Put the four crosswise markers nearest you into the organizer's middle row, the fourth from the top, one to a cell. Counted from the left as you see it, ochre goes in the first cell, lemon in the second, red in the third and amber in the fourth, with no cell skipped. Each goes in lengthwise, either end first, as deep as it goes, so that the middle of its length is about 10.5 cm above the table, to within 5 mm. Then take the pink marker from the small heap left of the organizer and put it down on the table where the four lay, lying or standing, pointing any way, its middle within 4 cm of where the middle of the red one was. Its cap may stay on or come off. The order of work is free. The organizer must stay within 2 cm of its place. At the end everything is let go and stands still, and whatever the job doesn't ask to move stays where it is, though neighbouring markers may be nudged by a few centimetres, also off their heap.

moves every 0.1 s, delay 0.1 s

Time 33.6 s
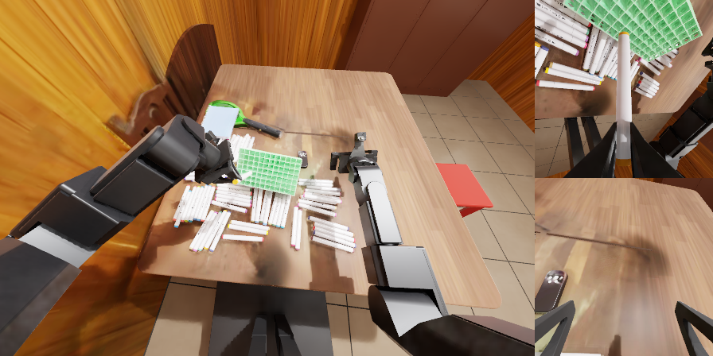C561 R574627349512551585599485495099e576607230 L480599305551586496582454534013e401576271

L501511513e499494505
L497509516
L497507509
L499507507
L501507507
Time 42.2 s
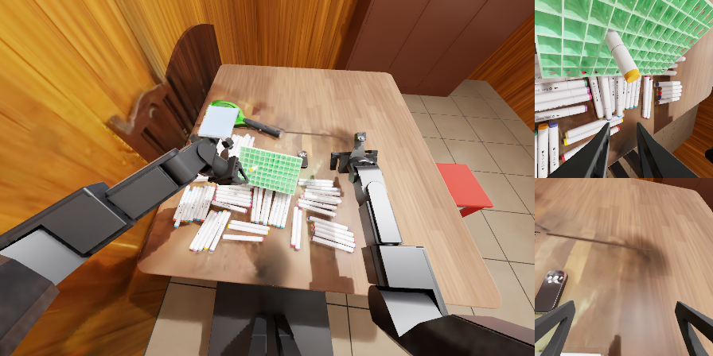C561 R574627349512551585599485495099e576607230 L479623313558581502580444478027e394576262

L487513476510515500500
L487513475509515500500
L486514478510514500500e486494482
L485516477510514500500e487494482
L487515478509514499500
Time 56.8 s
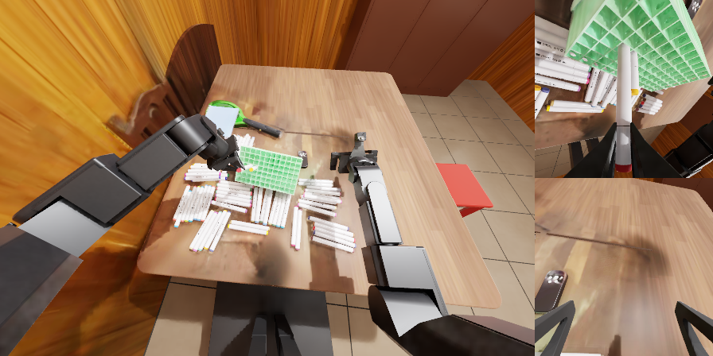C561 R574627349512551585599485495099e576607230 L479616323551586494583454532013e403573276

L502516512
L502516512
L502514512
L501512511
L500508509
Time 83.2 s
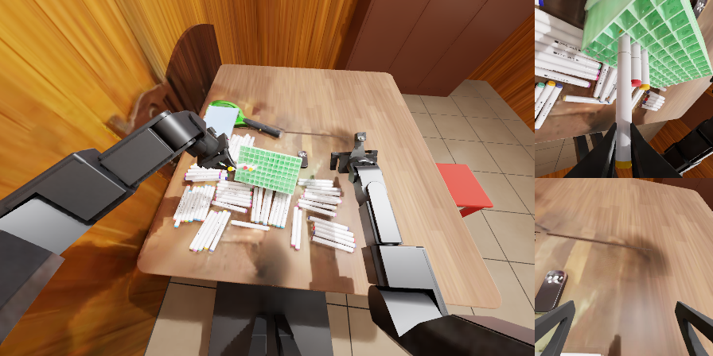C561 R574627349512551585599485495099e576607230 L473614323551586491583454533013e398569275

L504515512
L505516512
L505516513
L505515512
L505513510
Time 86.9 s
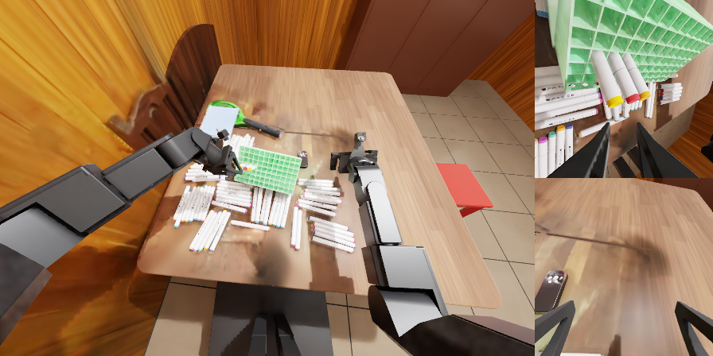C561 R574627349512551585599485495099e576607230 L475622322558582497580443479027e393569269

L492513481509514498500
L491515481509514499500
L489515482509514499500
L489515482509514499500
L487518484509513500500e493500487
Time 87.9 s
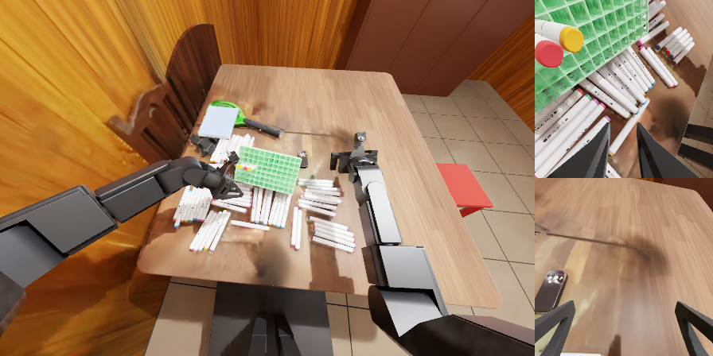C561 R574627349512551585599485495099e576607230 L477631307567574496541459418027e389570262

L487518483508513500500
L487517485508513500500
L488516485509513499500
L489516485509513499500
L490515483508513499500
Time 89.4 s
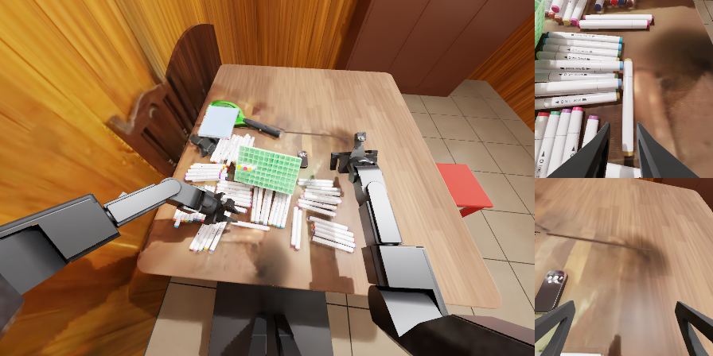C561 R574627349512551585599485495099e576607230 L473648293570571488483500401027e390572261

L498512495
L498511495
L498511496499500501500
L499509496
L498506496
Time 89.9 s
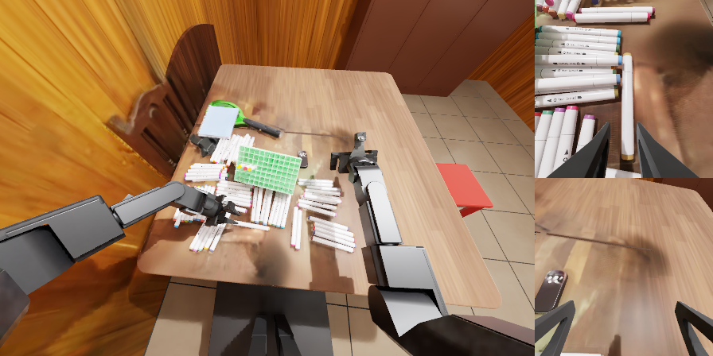C561 R574627349512551585599485495099e576607230 L473652292570570488482501402027e391573261

L498503496
L498503496
L498503496
L498503496
L498503497
L498501499
L498501500
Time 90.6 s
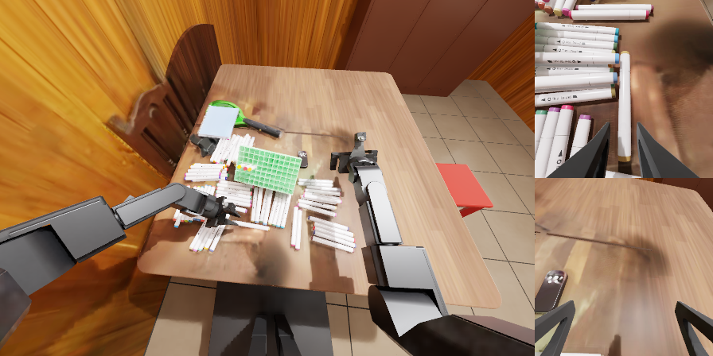C561 R574627349512551585599485495099e576607230 L473652291570571488482500402027e391574261

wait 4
L499506499
L499512499
L500512498
L504509499
L505507500
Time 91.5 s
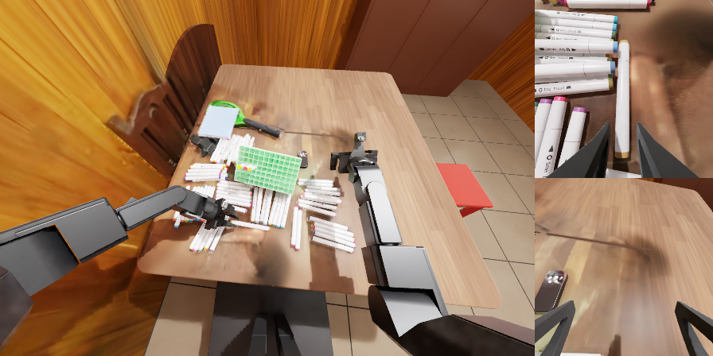C561 R574627349512551585599485495099e576607230 L471657291570571488483500401027e392574261

L503507500
L503507500
L503508500
L504508500
L503505500
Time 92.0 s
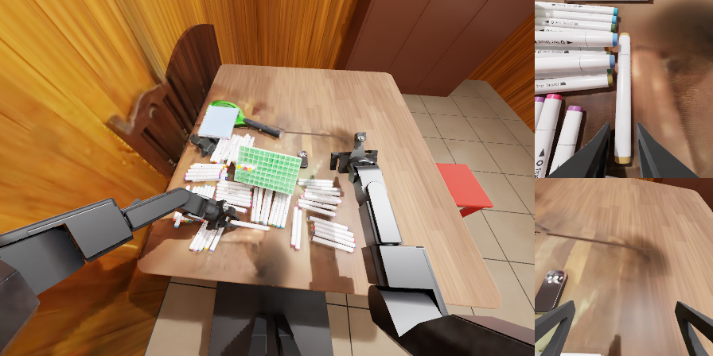C561 R574627349512551585599485495099e576607230 L471660291570571488483500401027e394576262

L503502500
L503501500
L503500500
L503500500
L504500500
L503500500
L503500500
L503500500
L503500500500501500474
L503500500500501500474
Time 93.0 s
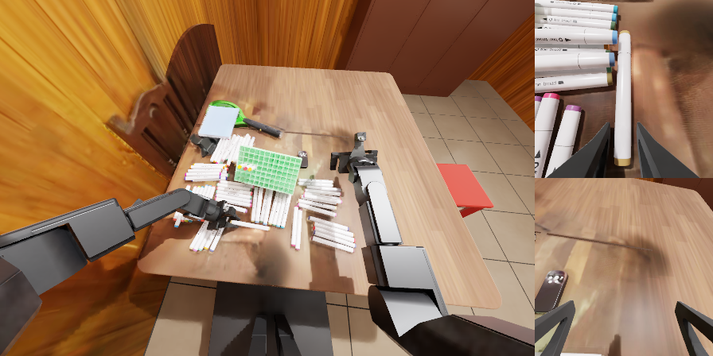C561 R574627349512551585599485495099e576607230 L472661291570570488483500401013e394576262

L501499500500501500488
L501498500500501500489
L501497501500501500489
L501498501
L501479499
L500460496
L501448499501499499490
L494448504501497499490
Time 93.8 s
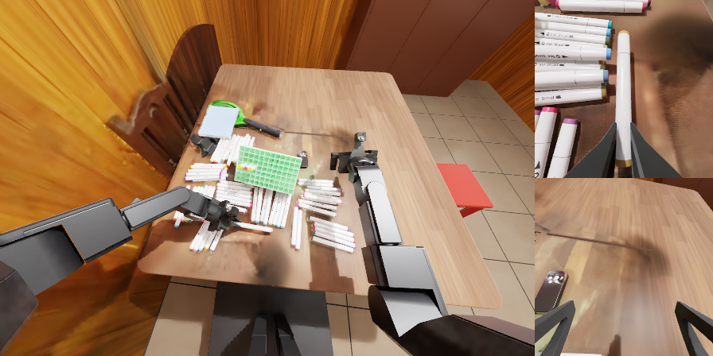C561 R574627349512551585599485495099e576607230 L474651289569571486484496401013e392574261

L494457503498494500490
L495463504496492501490
L494469506494490501490
L492473507492487502490
L490477508492486503490e488491489
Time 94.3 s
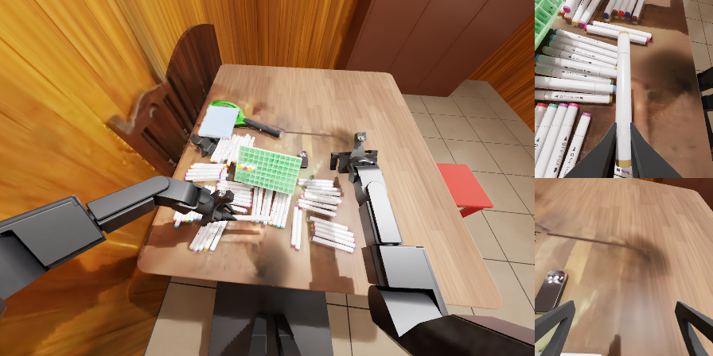C561 R574627349512551585599485495099e576607230 L472637291569572489502483402013e385568258

L491476507492486503490e489491489
L492477506491486502490
L492475506492487502490
L491476507492486503490
L493474505491486502490
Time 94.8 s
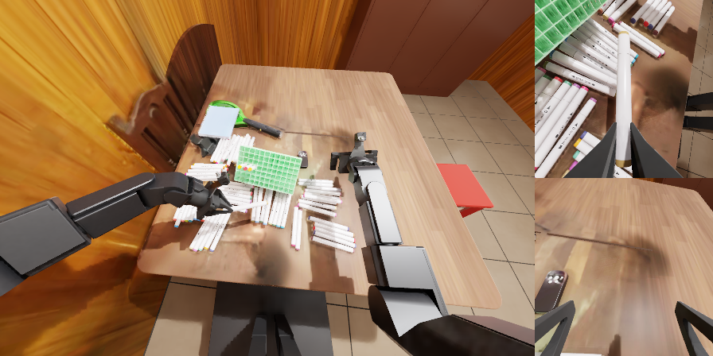C561 R574627349512551585599485495099e576607230 L469629295566575494531465412013e381565255

L493475505492487502490
L493475505492487502490
L493475505491486503490
L494474505492487503490
L495472505492487502490
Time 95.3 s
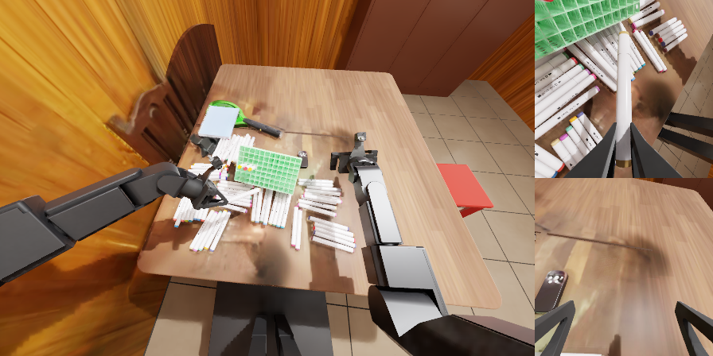C561 R574627349512551585599485495099e576607230 L467621298562578496556452433013e379562253

L495472507492486502490
L494472508493487502490
L495471508493487502490
L494469510494487502490
L495468510494487502490
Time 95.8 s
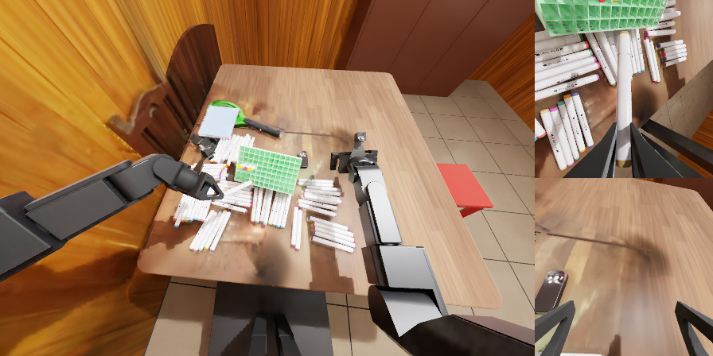C561 R574627349512551585599485495099e576607230 L465614300559581496574444463013e378560253

L494470510493487502490
L496469510494487502490e500497504
L497470510494487502490e502499506
L500469509494487501490
L503470510494488501490
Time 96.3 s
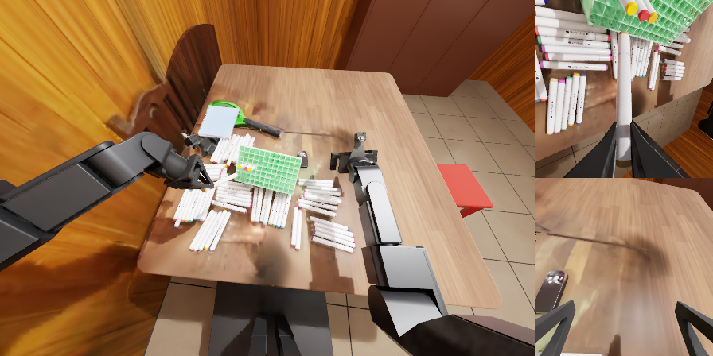C561 R574627349512551585599485495099e576607230 L459605304552585496585448498013e378559255

L504469510494488500490
L502472510494488500490
L502473510495489501490
L503479511496491501490
L506483512497493500490
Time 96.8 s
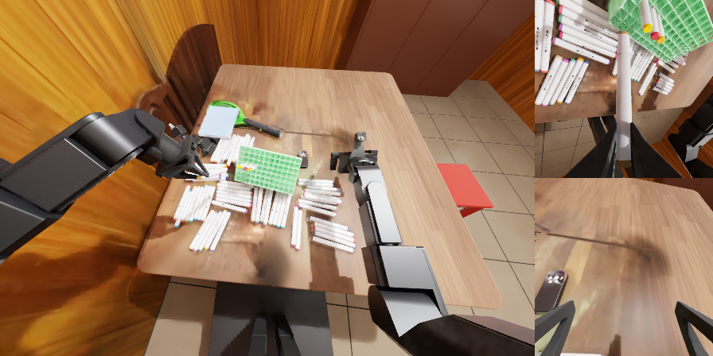C561 R574627349512551585599485495099e576607230 L458597308549587494585454527013e381559262

L507493511497495499490
L507498513500498499490
L505505514e505497510
L506507514e505497510
L506507512
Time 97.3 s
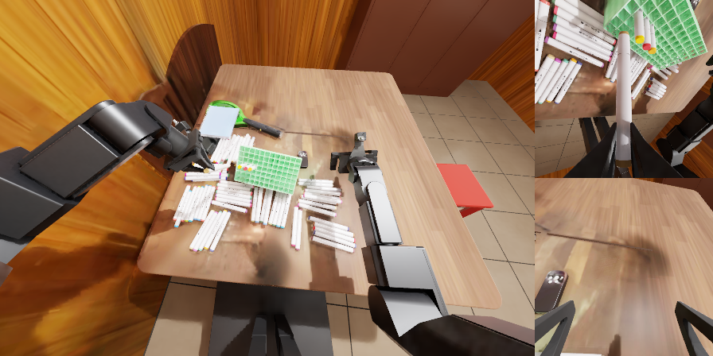C561 R574627349512551585599485495099e576607230 L461599311550586493583455533013e385560267

L507506512
L507506511
L505505511
L503501508
L502501508
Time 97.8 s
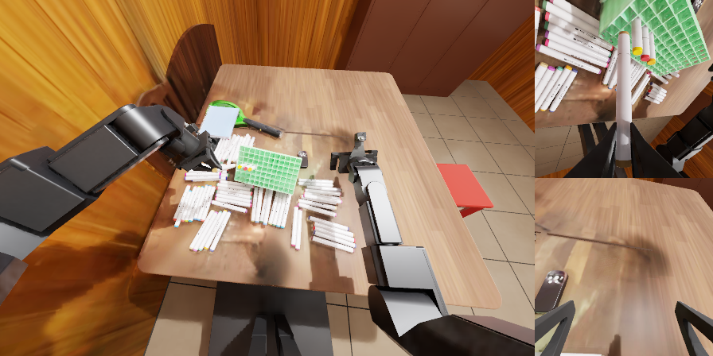C561 R574627349512551585599485495099e576607230 L465604315550586493583455533013e388562270

L502501509
L503502509
L502499506
L501498507
L500499508
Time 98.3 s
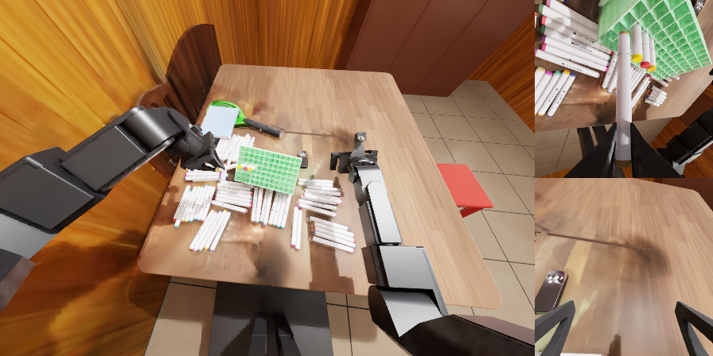C561 R574627349512551585599485495099e576607230 L465606317550586493583455533013e389563271

L501501509
L501499508
L501497506
L500495505
L500494504
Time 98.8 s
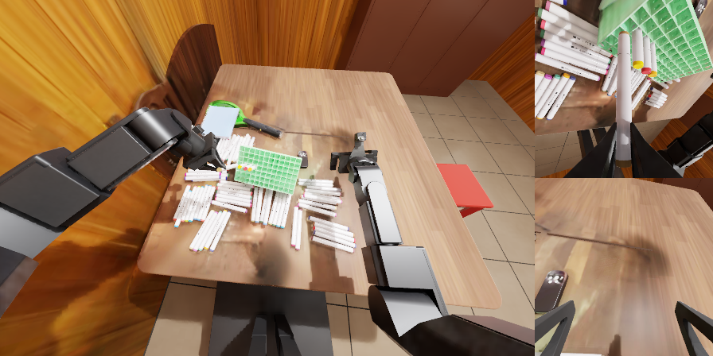C561 R574627349512551585599485495099e576607230 L466608318550586493583455533013e390563271

L500494504
L500494504
L500495504
L500497502
hold
hold
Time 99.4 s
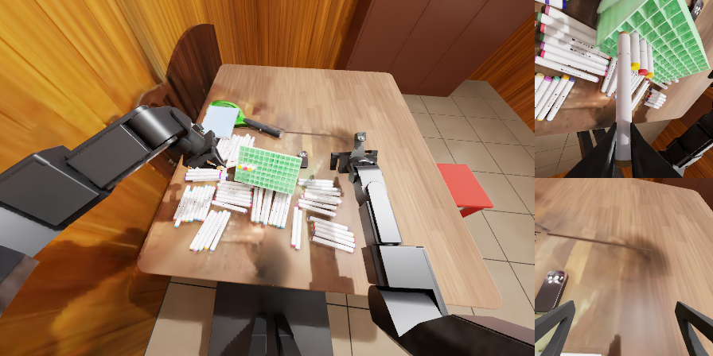C561 R574627349512551585599485495099e576607230 L466607319550586494583454532013e390563272

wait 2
L502501501
L504503502
L504503501
L503505502
L502507503
L501506502
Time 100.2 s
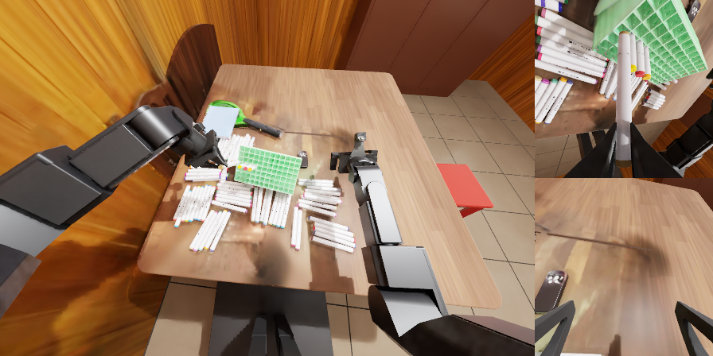C561 R574627349512551585599485495099e576607230 L467608320550586495583454532013e391563272

L502504500
L501503500
L500502500
L501502500
L501502500
L501502499
hold
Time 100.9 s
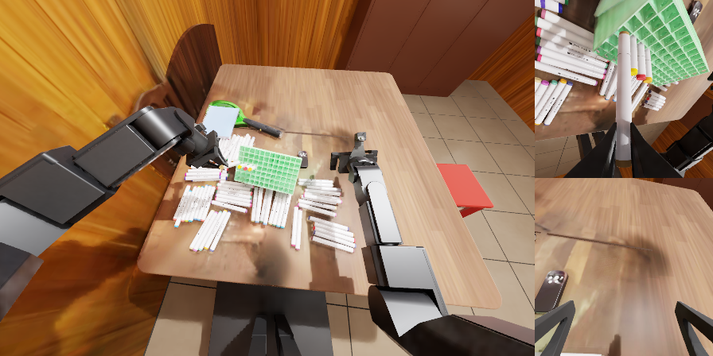C561 R574627349512551585599485495099e576607230 L467608321550586495583454532013e391564272

hold
hold
hold
L500502499
L500502499
L501502499
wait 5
L500501499
hold
L500501498
L500501498
L500501498
L500501498
L500501498
hold
hold
hold
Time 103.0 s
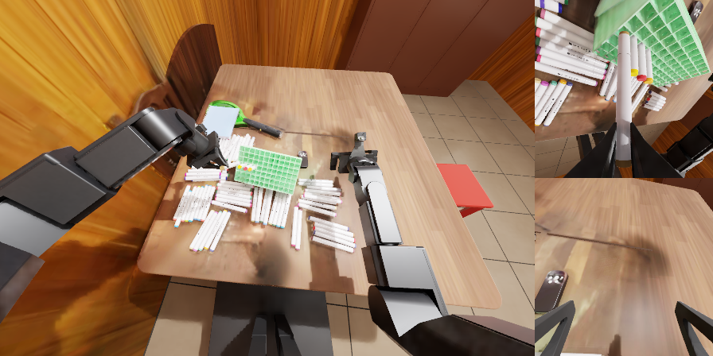C561 R574627349512551585599485495099e576607230 L467609321550586495583454532013e392564272

L500500500
L500501500
L501501501
L501501501
L501502502
L501502502
L500503502
L500503502
L500503502
L501502501
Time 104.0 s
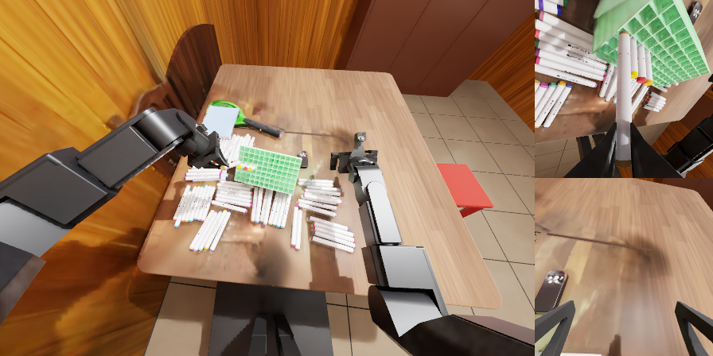C561 R574627349512551585599485495099e576607230 L467610321550586495583454532013e392565272

hold
hold
hold
hold
hold
hold
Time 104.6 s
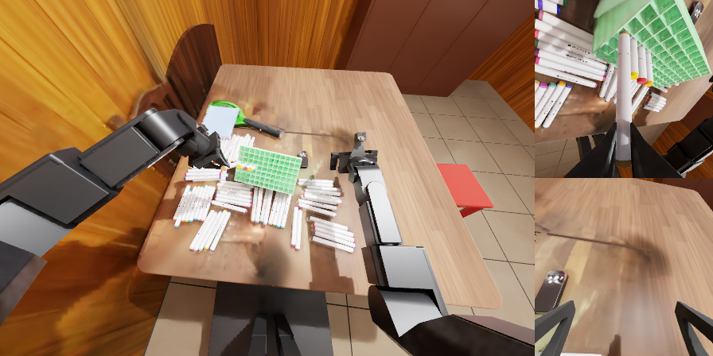C561 R574627349512551585599485495099e576607230 L468610321550586495583454532013e393565273

hold
L500503504
L501506507499500500490
L501509510
L501510511
L501511512
L501512513
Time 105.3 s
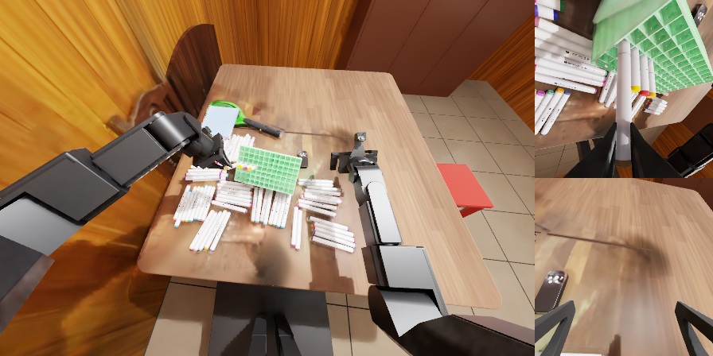C561 R574627349512551585599485495099e576607230 L469616325550586494583454532013e395566274

L502513514
L501514514
L500508509
L499506509
L500507510
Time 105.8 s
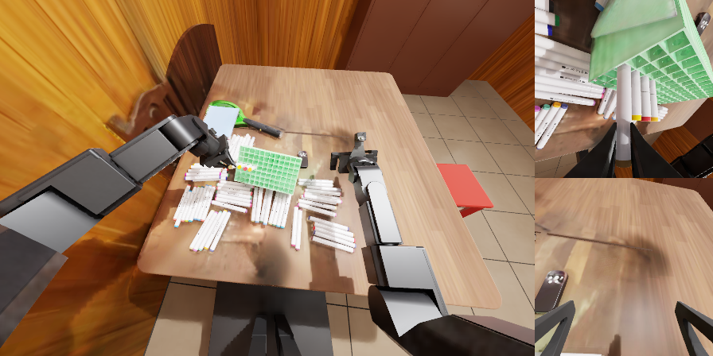C561 R574627349512551585599485495099e576607230 L470621330550586494583454532013e399568277

L500507509
L500505507
L499504507
L499504507
L500503506
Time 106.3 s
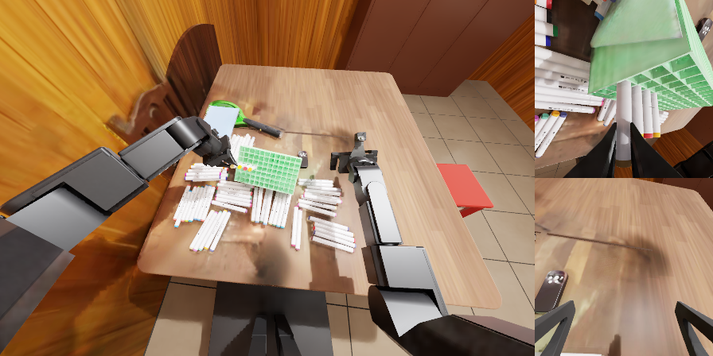C561 R574627349512551585599485495099e576607230 L471625332550586494583454532013e401569278

L500503506
L500504506
L499503505
L498500503499500501516
L498499502499500501516
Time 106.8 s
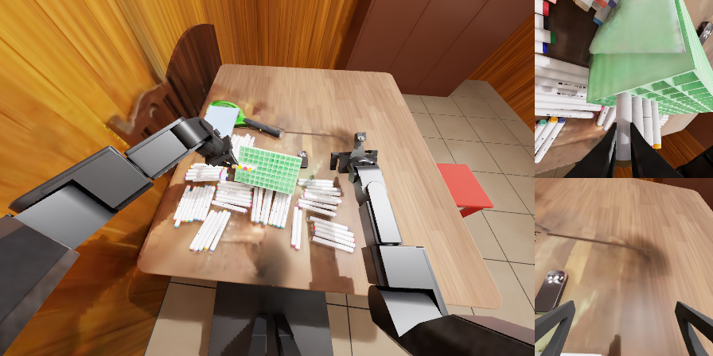C561 R574627349512551585599485495099e576607230 L471627334550586493583454532014e403570279

L499498502500500500513
L500496503
L500496503
L500496503
L500497502
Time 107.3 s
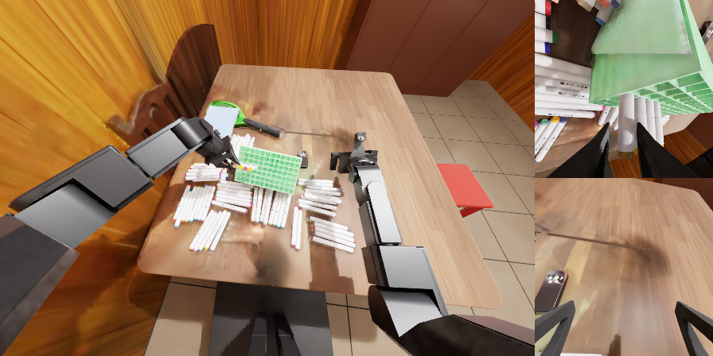C561 R574627349512551585599485495099e576607230 L471627334550586493583455533027e402569279

L500498501
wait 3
L494487495
L489474490
L484470492504505499500
L473472498507507500500
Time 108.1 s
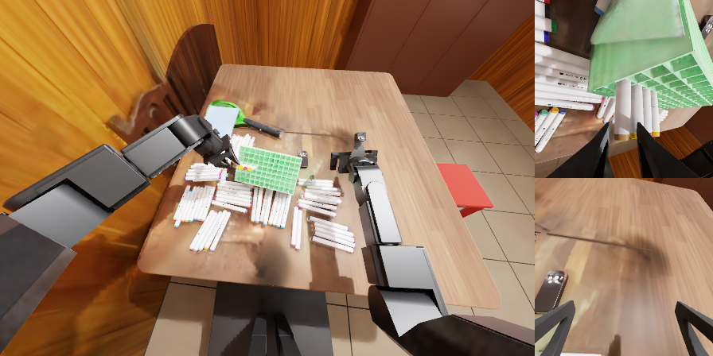C561 R574627349512551585599485495099e576607230 L470621332551586491583454530027e399567278

L466482502508509501500
L466488502509513501500
L465496504509514502500
L464503505509514502500
L466509506508513503500
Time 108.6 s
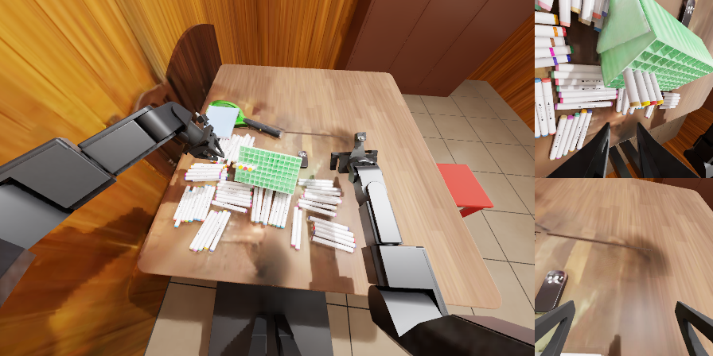C561 R574627349512551585599485495099e576607230 L458614334552585493586448498027e390559275

L467513505508513503500
L472513505508513502500
L473514504508513503500
L473515504508513503500e494490500
L474514504508513502500e495490501
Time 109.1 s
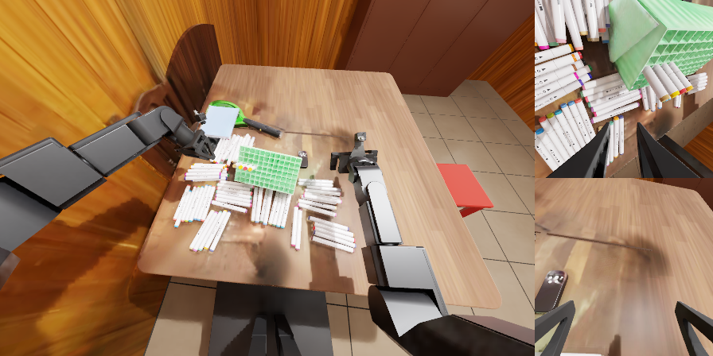C561 R574627349512551585599485495099e576607230 L450619336550586494580451464027e388557274

L471514504509513503489
L472515504509513502489
L473515503508513502494
L474514505508512503500
L477513505508513502500
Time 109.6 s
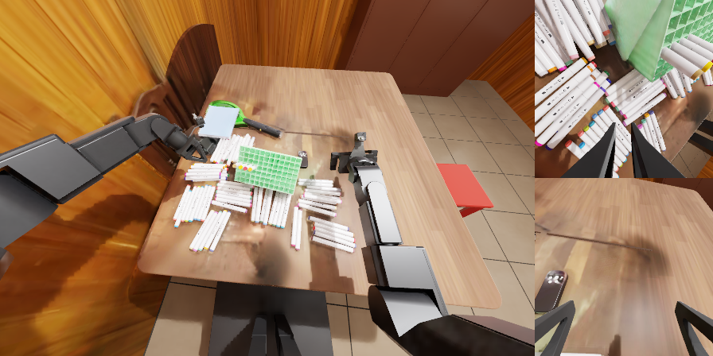C561 R574627349512551585599485495099e576607230 L441625338547588496565462434015e388554276

L479513504508514501500
L480514505508514501500
L485514505508514501500
L486513506508514501500
L485512505508514500500
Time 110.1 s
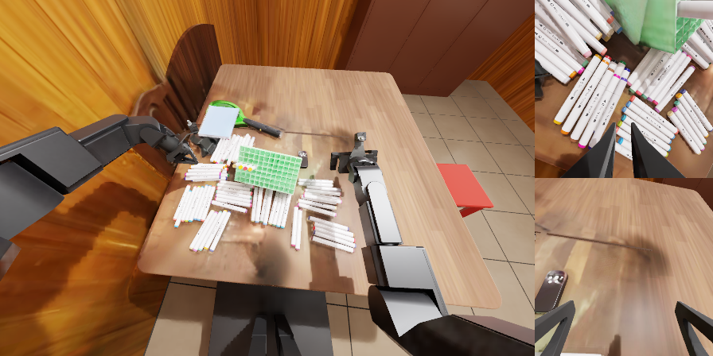C561 R574627349512551585599485495099e576607230 L432631340545589498540478411015e391553280

L485511506508513499500
L486510506508513499500
L488508507508513499500
L491508506508514499500
L493513502507513500500
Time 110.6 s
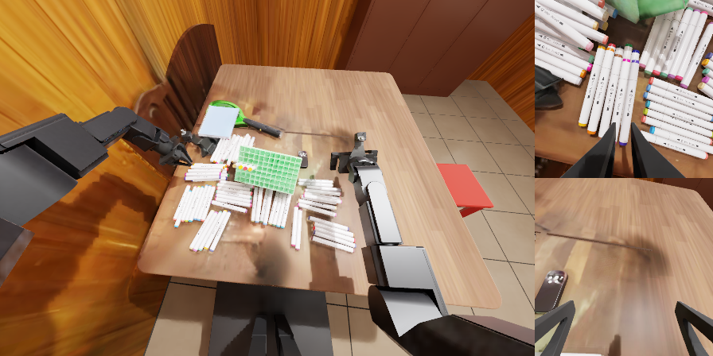C561 R574627349512551585599485495099e576607230 L424636343546589501514494401015e395551285

L493516500505511501500
L495513498502507501500
L498510499
L499510500500501500500
L498511499
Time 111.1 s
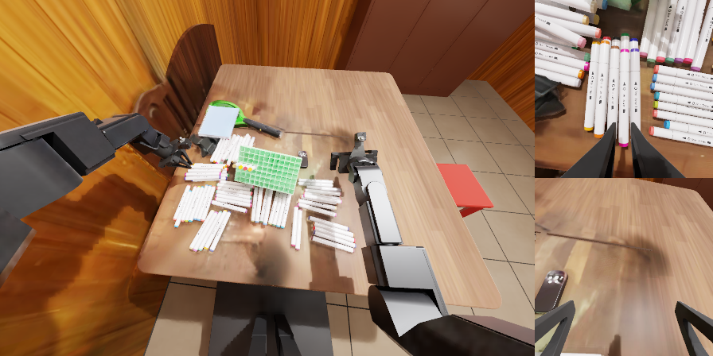C561 R574627349512551585599485495099e576607230 L423642344547588501503499400015e399550289

L499510499500501501500
L499509499
L498510497
L499511497
L499509496
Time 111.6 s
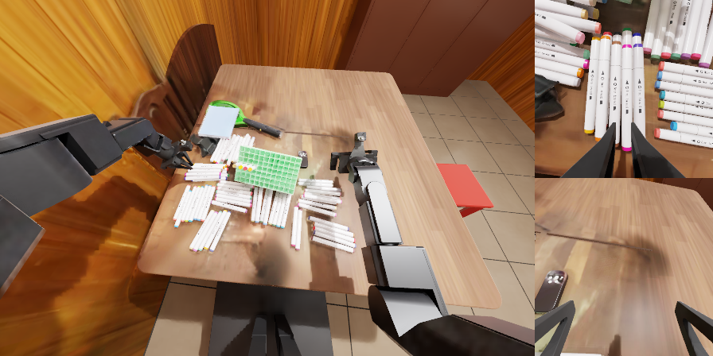C561 R574627349512551585599485495099e576607230 L422645345546589502503500400015e402551291

L499506496
L499504496
L499504495
L499504496
L500503496
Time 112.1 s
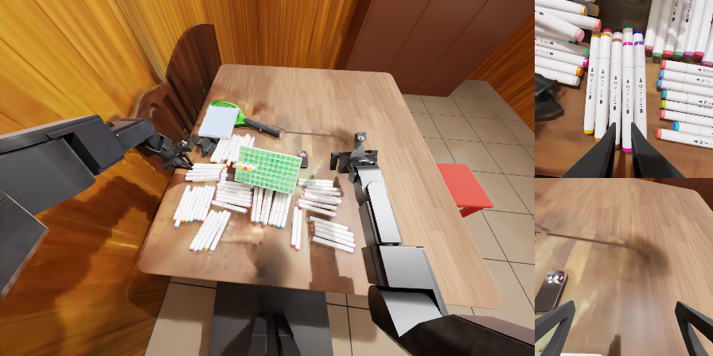C561 R574627349512551585599485495099e576607230 L422646345546589502503500400015e403551291

L499503497
L500502498
L500502498
L500502498
L500502498
L500502498
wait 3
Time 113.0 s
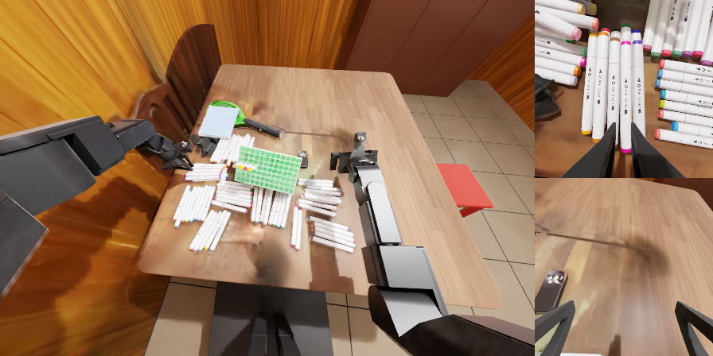C561 R574627349512551585599485495099e576607230 L422646344546589501502500400015e403552291

hold
L501505499
L502510498
L503510497
L502508498
L500506500
L500506499
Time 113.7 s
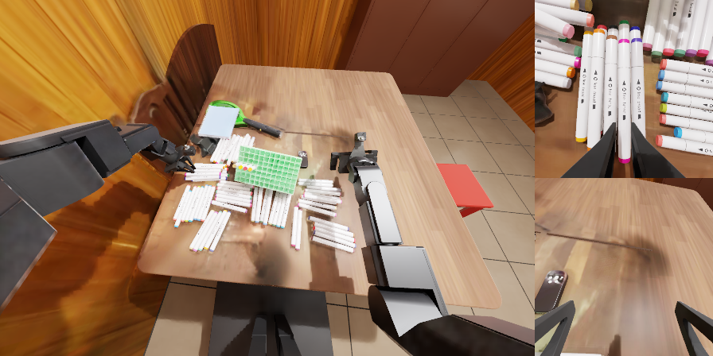C561 R574627349512551585599485495099e576607230 L423650344546589501502500400015e406554292

L501506498
L500506499
L500507500
L500505500
hold
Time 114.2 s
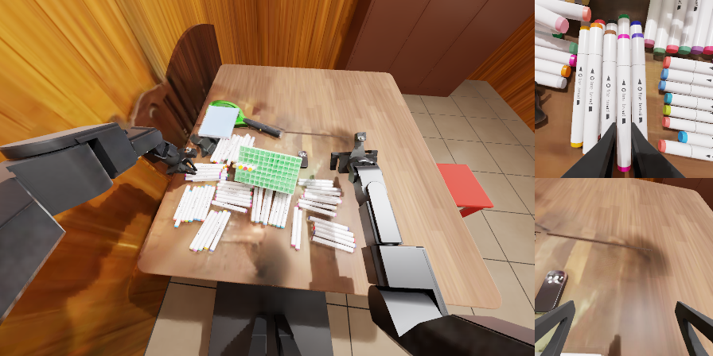C561 R574627349512551585599485495099e576607230 L424654343546589501502500400015e408555293

L498499500
L498499501
L498499500
L498499501
L500498501
